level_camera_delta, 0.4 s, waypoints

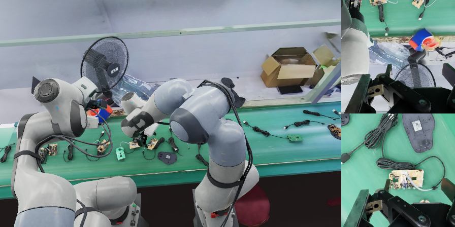R -141 1051 530, 22 96 -18, -47 -6 -88, 88. L -355 709 523, -4 88 47, -100 -1 -6, 88. Camera 1113, -2 82 56, 100 3 0

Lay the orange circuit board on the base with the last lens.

R499515511500499498501
